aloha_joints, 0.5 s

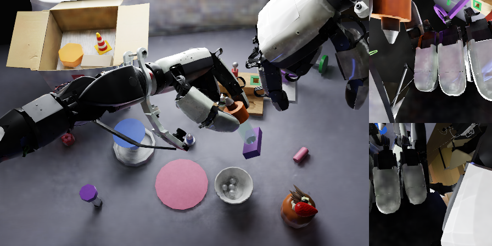R joints 17 -78 97 -142 90 68, 405 -139 266, -74 -9 -66, -19 -92 35, 70, tips 37 120 70, 41 24 77, 22 73 5, 37 71 -9, 48 71 -25. L joints 18 -73 74 -52 8 51, 440 -44 172, -33 -93 14, 87 -36 -34, 32, tips 44 -100 70, 44 -41 73, 22 -72 11, 34 -72 -3, 47 -70 -18. Camera 136 -7 712, 47 7 -88, 1 -100 -8
[0.313, -1.273, 1.297, -0.914, 0.135, 0.896, 0.35, 0.044, -0.100, 0.070, 0.044, -0.041, 0.073, 0.022, -0.072, 0.011, 0.034, -0.072, -0.003, 0.047, -0.070, -0.018, 0.305, -1.367, 1.686, -2.471, 1.579, 1.190, 0.76, 0.037, 0.120, 0.070, 0.041, 0.024, 0.077, 0.022, 0.073, 0.005, 0.037, 0.071, -0.009, 0.048, 0.071, -0.025]

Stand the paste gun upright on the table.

[0.253, -1.405, 1.511, -1.181, 0.318, 1.484, 0.21, 0.044, -0.100, 0.070, 0.044, -0.041, 0.073, 0.022, -0.072, 0.011, 0.034, -0.072, -0.003, 0.047, -0.070, -0.018, 0.305, -1.367, 1.686, -2.471, 1.579, 1.190, 0.81, 0.037, 0.119, 0.070, 0.042, 0.024, 0.077, 0.022, 0.073, 0.005, 0.037, 0.071, -0.009, 0.048, 0.071, -0.025]
